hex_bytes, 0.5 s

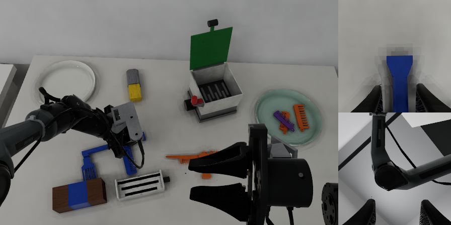R 40 338 98, -98 16 7, 7 74 -67, 39. L -106 665 312, 47 87 15, 31 0 -95, 30. Camera 688, 0 86 51, 100 0 0

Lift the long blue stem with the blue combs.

80080080080080080091A7F17F981A80B807812ACB
